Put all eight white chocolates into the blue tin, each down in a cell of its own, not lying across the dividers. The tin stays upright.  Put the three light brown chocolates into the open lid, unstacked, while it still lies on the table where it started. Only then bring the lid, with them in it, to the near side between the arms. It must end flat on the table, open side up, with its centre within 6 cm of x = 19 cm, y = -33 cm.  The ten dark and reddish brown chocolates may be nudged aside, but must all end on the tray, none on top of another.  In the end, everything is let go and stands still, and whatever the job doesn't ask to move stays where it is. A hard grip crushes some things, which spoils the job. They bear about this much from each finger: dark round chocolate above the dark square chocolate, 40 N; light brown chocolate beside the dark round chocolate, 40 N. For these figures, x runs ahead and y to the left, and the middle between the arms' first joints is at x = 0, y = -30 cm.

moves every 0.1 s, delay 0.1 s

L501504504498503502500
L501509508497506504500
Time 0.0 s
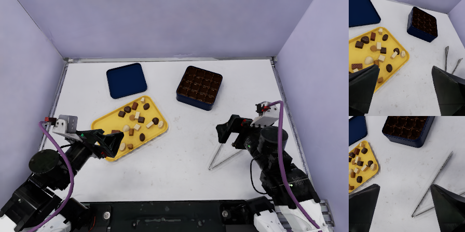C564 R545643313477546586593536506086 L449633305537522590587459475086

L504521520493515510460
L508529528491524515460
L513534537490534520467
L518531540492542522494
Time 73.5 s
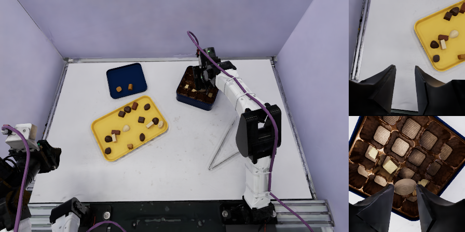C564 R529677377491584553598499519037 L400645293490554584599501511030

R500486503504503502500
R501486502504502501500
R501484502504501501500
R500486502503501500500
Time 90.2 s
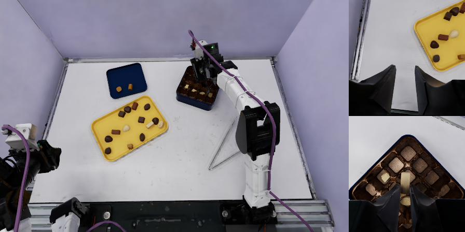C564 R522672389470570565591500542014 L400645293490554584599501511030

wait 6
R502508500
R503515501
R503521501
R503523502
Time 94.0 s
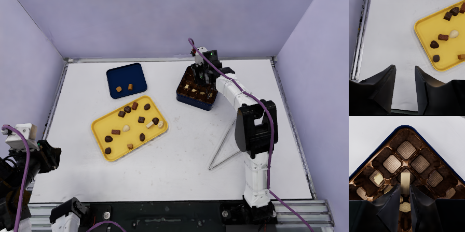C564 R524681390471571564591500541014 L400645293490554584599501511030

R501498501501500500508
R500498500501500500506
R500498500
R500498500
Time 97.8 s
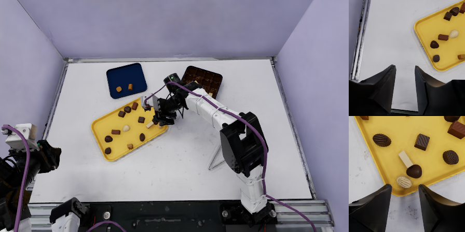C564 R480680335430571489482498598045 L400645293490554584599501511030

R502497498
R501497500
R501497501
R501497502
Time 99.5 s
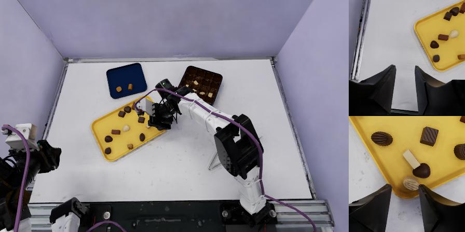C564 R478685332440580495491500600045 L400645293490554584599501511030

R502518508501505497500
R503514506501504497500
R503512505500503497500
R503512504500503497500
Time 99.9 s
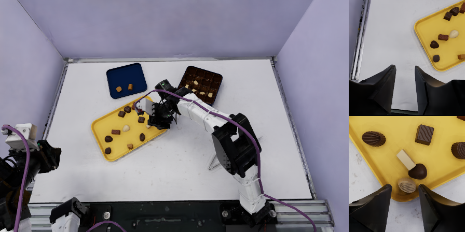C564 R478687334441581497493499600045 L400645293490554584599501511030

R503512503500503497500
R503511503500503498500
R502507502
R502505501
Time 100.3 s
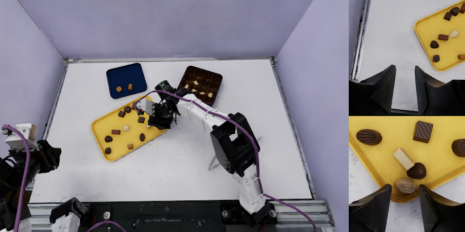C564 R479689335442582498495499600045 L400645293490554584599501511030

R501503500
R501502499
hold
hold
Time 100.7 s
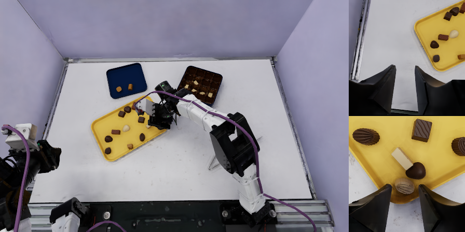C564 R479690335442582499496499600045 L400645293490554584599501511030

hold
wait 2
R500499500500500500494
R500499500500500500494
R500499500500500500488
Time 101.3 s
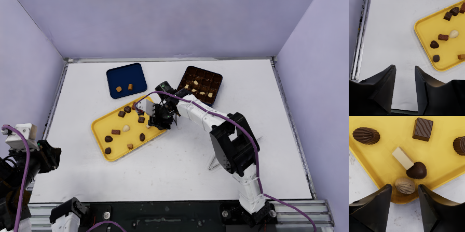C564 R479690335443582498496499600042 L400645293490554584599501511030

R500499500500500500488
R500499500500500500488
R500499500500500500488
R500499500500500500494
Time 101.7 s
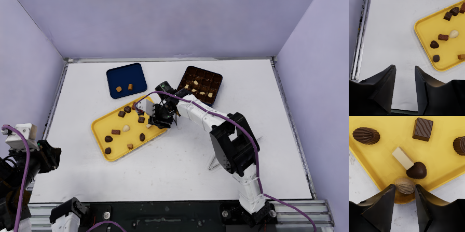C564 R479690335443582498496499600032 L400645293490554584599501511030

R500499500500500500494
R500490500502500501494
R499482501503500502504
R498458502508500506500
R497434504512500509500
R504415516515505511500
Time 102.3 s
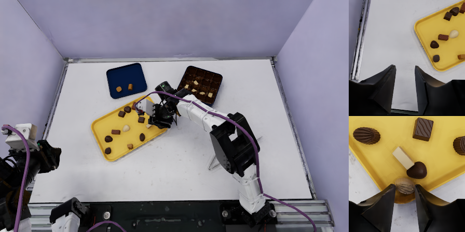C564 R479689335442582499496499600032 L400645293490554584599501511030

R509404530517509512500
R527421548512519509500
R544439566507528505500
R561461574501534502500
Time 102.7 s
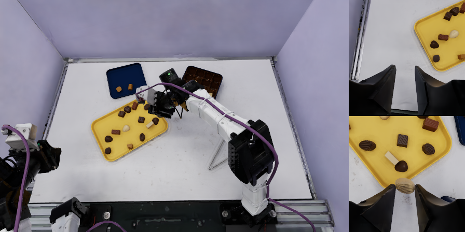C564 R481668343435575514506486599032 L400645293490554584599501511030

R569477573496537501500
R571493566492536500500
R573504559489536500500
R575505552489535501500
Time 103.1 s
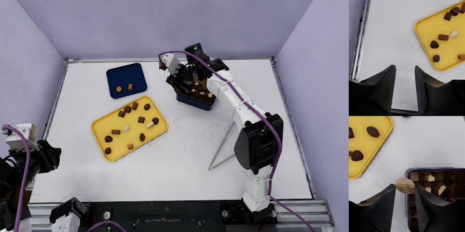C564 R502660367442573536541488591032 L400645293490554584599501511030

R576501548490534501500
R569502540492530501500
R560506533492526501500
R538517519492518499500
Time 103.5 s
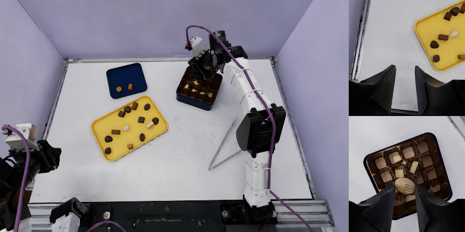C564 R524662383455577546568496573032 L400645293490554584599501511030

R520524511493511498500
R506523504494506497500
R501518503497503497500
R499506504
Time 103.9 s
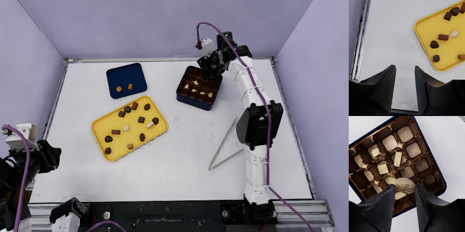C564 R533671387462581544577501564032 L400645293490554584599501511030

R498497505
R497494505
R496494505
R496493505
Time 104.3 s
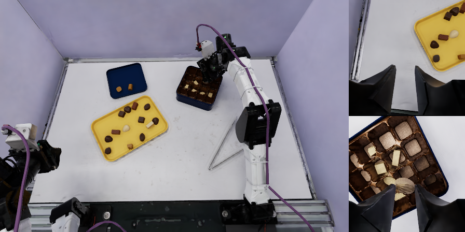C564 R533673387464583543577501563032 L400645293490554584599501511030

R496494504
R496494504
R497495504
R498495504
R500495504
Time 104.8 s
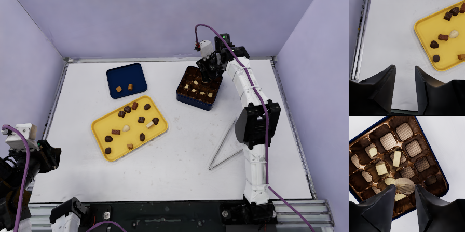C564 R532673387464582544577500563032 L400645293490554584599501511030

R500498503
hold
hold
R500507501
R500514500
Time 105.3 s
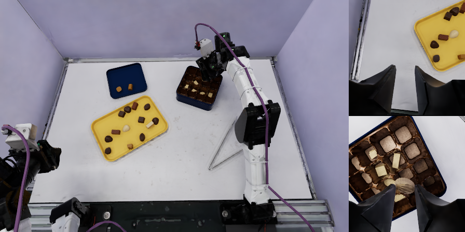C564 R532671388464582545577499563032 L400645293490554584599501511030

R500521500
R500527496
R500521497
R500516499
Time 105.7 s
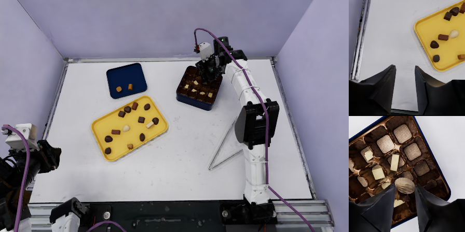C564 R532678388464582545577499563032 L400645293490554584599501511030

R500507499
R500503498
R500501497
R501500496
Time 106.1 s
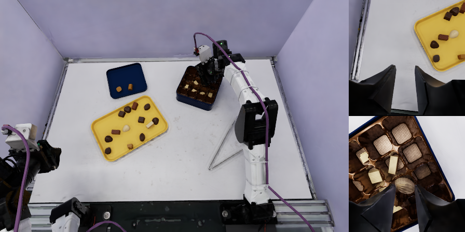C564 R532681389464581546577499563032 L400645293490554584599501511030

R501499495
R501500494
R501499495
R501495497
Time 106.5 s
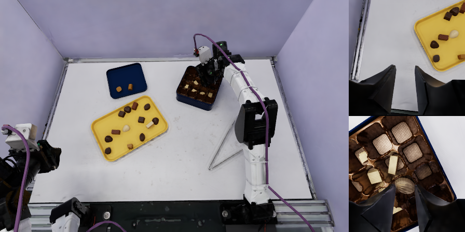C564 R532683388464582545577499563032 L400645293490554584599501511030

R500490499
R500490499
R500491499
R500492500
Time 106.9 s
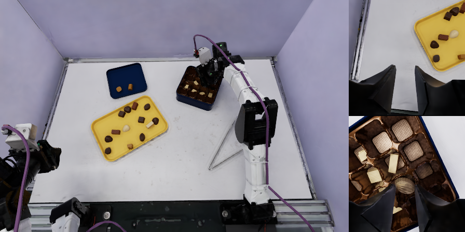C564 R532683388464582545578499563032 L400645293490554584599501511030

R500495500
hold
hold
R500502499
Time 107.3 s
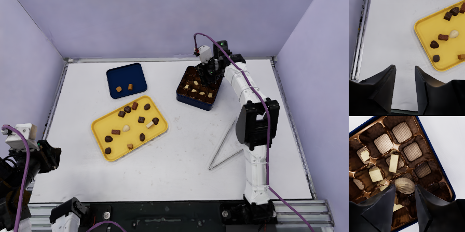C564 R532680388464581546578499563032 L400645293490554584599501511030

R500502500
hold
R500502499
hold
R500502499
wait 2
R500502500499500500514
R500502500499500500508
R500502500499500500506
hold
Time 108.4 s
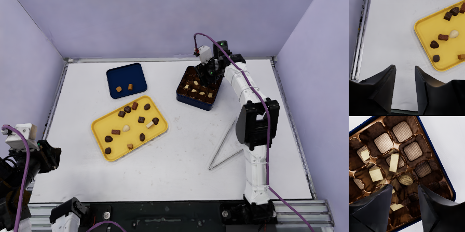C564 R532681387464582545578499563041 L400645293490554584599501511030

hold
hold
R500501502
R500494502502500501500
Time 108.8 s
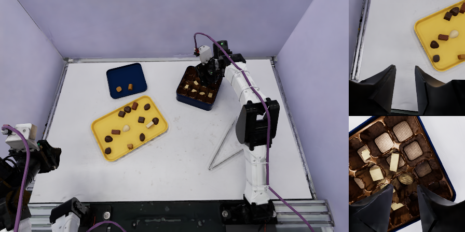C564 R532680388464582545578499563040 L400645293490554584599501511030

R500488501503500501500
R499471501506500501500
R499454502510500502500
R492444500512498503506
R484439498513495503506
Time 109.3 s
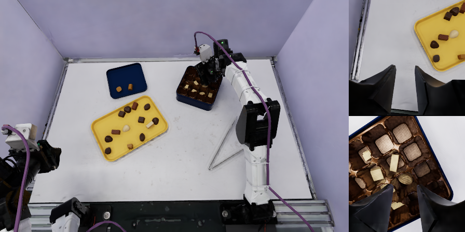C564 R532677388464580547578498563040 L400645293490554584599501511030

R460450491512487505500
R436467484510479506500
R417484476507472507500
R408493470506468507500
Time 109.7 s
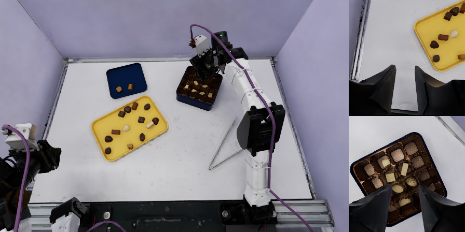C564 R522664386456574551571494570045 L400645293490554584599501511030

R410496464505467507500
R415498462505467507500
R418502458504468507500
R420505456503468508500
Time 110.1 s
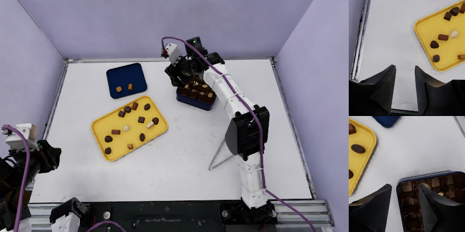C564 R494662375438570536547496588045 L400645293490554584599501511030

R421508451502467508500
R422512448501467508500
R425516445500467507500
R427516442500467507500
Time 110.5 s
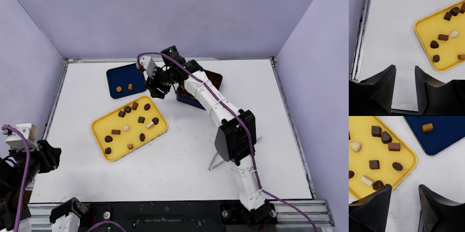C564 R471662359426565516519497598045 L400645293490554584599501511030

R432517439499468507500
R436518436498468506500
R448525442497473505500
R458532450497477503500
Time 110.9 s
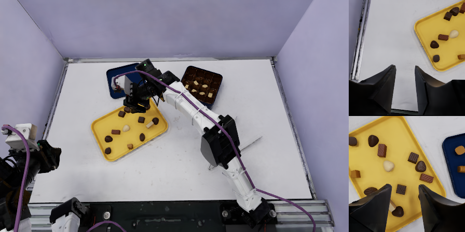C564 R449665341421561494489496599045 L400645293490554584599501511030

R475541466497484500500
R486546482498490499500
R493543492498494499500
R495537497499497500500
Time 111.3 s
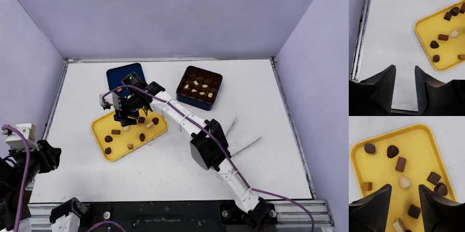C564 R441673331423560481475498597045 L400645293490554584599501511030

R496528497499497500500
R497522496499497500500
R497518496499497500500
R498517496499497500500
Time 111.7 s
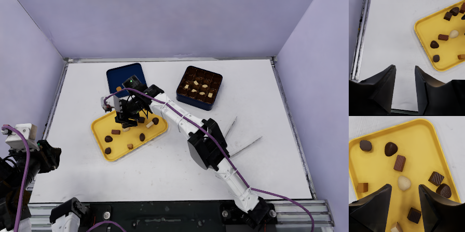C564 R441677331423561481475499597045 L400645293490554584599501511030

R498516496499497500500
R498516495499497500500
R498515495
R499512495
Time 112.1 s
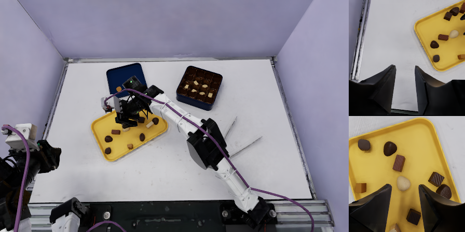C564 R440679331423561481474498597045 L400645293490554584599501511030

R499507496
R500502497
hold
R500498499
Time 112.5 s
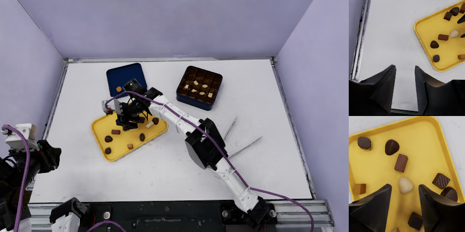C564 R440682330424561479473499596045 L400645293490554584599501511030

R500496500
R500495501
R500495501
R500495501
R500496501
R500496501
R500496501
R499499501
R499503500500501501500
R499507501
R499512501
R499512501
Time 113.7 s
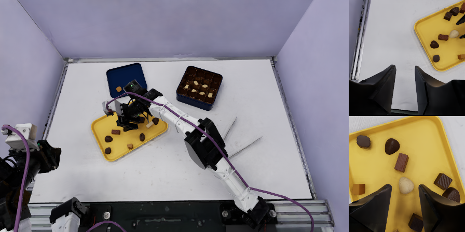C564 R440684330424561478472500596045 L400645293490554584599501511030

R498513502
R498515502
R498518502
R499520501
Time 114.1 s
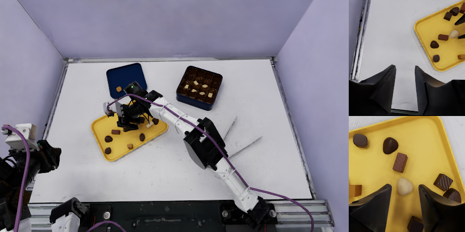C564 R439685330423560479472498596045 L400645293490554584599501511030

R500525500
R501525499497501498500
R501522499497501498500
R501518498497501498500
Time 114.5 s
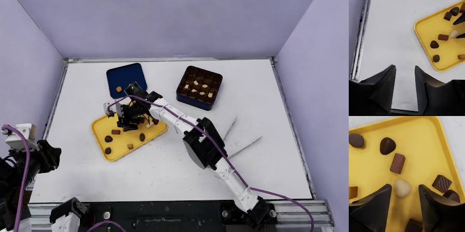C564 R439687331422559480472497596045 L400645293490554584599501511030

R502515498498501498500
R502515498498501498500
R502515498497501498500
R502513498498501498500
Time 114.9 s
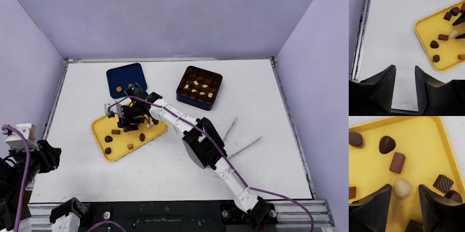C564 R439688331422559480473497596045 L400645293490554584599501511030

R501510499
R501505499
hold
hold
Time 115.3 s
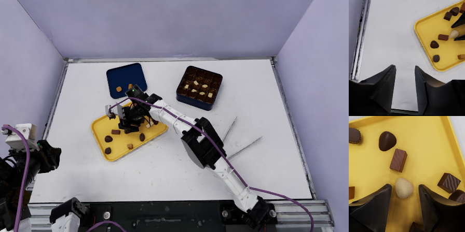C564 R439691330423560479473499596045 L400645293490554584599501511030

hold
R500500501500501500494
R500500501500501500494
R500499501500500500488
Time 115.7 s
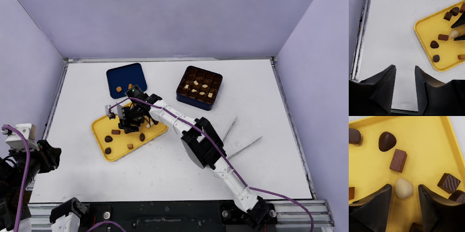C564 R439691330423560479473499596042 L400645293490554584599501511030

R500499501500500500488
R500498501500500500488
R500499501500500500488
R500498501500500500488
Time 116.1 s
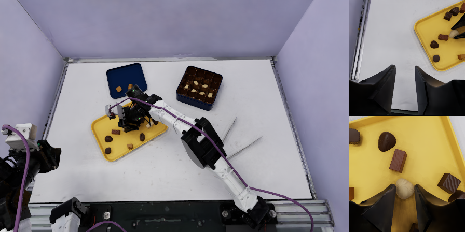C564 R439692330423560479474499596031 L400645293490554584599501511030

R500498501500500500494
R500498500500500500494
R500499501500500500494
R500499500500500500504
